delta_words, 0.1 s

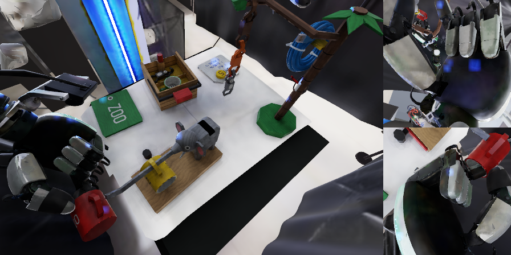R -168 279 36, 37 22 -90, -37 -86 -36, 2, tips 16 85 74, 15 57 77, 15 73 13, 34 72 4, 50 73 -9. L 228 147 386, -21 82 -53, -23 -57 -79, 34, tips 35 -105 68, 35 -44 70, 19 -73 9, 32 -72 -5, 47 -70 -19. Camera 402, 2 85 52, 100 -2 0

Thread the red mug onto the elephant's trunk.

R right 13 down 11 away 10 tipaway 1 ccw 1 tipright 1 close 2t500500500i500500500l500500500 L right 0 tipaway 0 open 3t500500500i500500500
